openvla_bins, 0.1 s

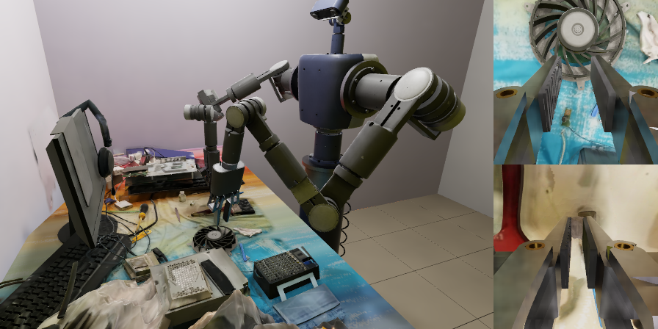R -135 124 1207, 1 95 32, -48 -27 83, 9. L -76 161 888, -16 83 54, 81 -21 55, 24. Camera 575, 0 -94 -34

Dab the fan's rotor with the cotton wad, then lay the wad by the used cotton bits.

130 126 142 131 117 122 24 128 128 128 128 128 128 89
